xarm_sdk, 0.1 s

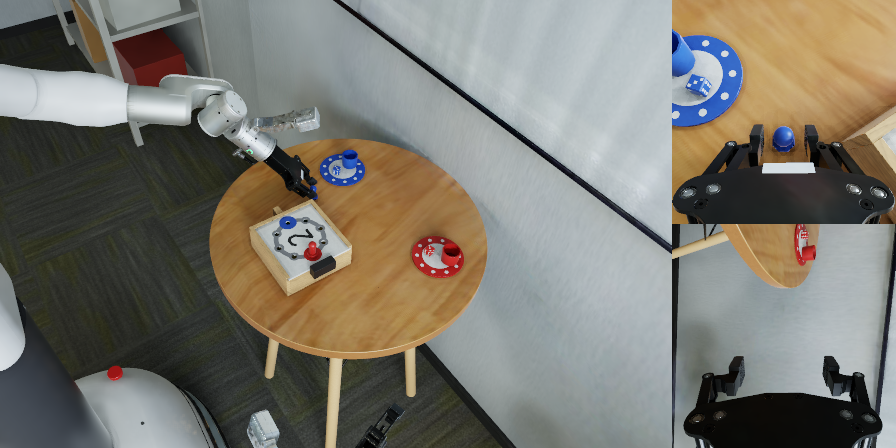R 453 -399 114, 85 35 -39, 38 9 92, 65. L 631 150 44, 56 -32 -77, -49 -87 1, 33. Camera 223 -614 911, 35 56 -75, 86 -51 2
right.set_servo_cartesian([453.3, -399.2, 113.9, 112.8, -3.2, 110.9])
right.set_gripper_position(799)
left.set_servo_cartesian([631.3, 149.9, 44.0, 179.4, -39.9, -29.0])
left.set_gripper_position(398)

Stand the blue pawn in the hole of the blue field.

right.set_servo_cartesian([453.4, -399.2, 114.0, 112.8, -3.2, 110.9])
right.set_gripper_position(806)
left.set_servo_cartesian([634.0, 148.0, 39.3, 179.7, -40.0, -29.5])
left.set_gripper_position(413)
